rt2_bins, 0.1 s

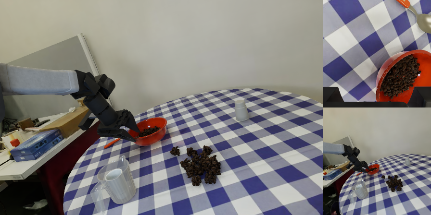R 560 58 75, 37 4 -93, 92 10 37, 39. Camera 140 -404 339, 76 57 -31, 49 -82 -30

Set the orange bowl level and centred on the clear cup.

0 129 128 125 128 128 128 122
